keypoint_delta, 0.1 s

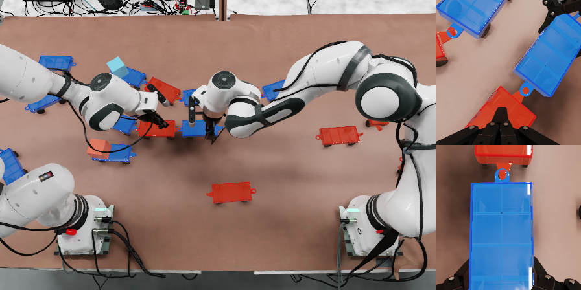R -58 1009 442, -21 98 -1, -5 0 100, 72. L -229 980 449, 36 93 2, 60 -22 -77, 0. Camera 1041, -1 94 34, 100 1 0

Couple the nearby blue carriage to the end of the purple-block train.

R499502499499499540504499460 L495511499499500489494503496
